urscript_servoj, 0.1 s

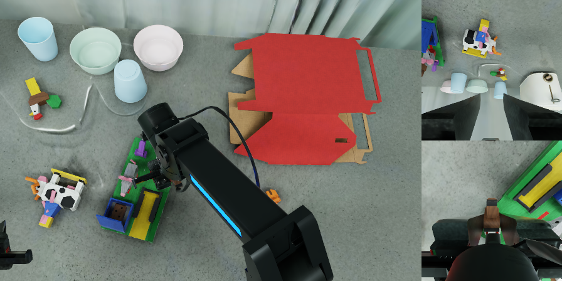R joints 32 143 115 -53 3 9, 437 10 58, 14 5 -99, -38 92 -1, 22. L joints 13 58 32 -18 10 8, 297 291 210, 70 -1 -71, 1 100 -1, 30. Camera 168 6 853, 40 -9 -91, -2 -100 8
servoj([0.5529, 2.4883, 2.0133, -0.9185, 0.0480, 0.1594]) # right
rq_move(189) # right
servoj([0.2228, 1.0134, 0.5616, -0.3149, 0.1759, 0.1473]) # left
rq_move(164) # left

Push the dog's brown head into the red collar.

servoj([0.5502, 2.5214, 2.0699, -0.9363, 0.0477, 0.1577]) # right
rq_move(225) # right
rq_move(160) # left
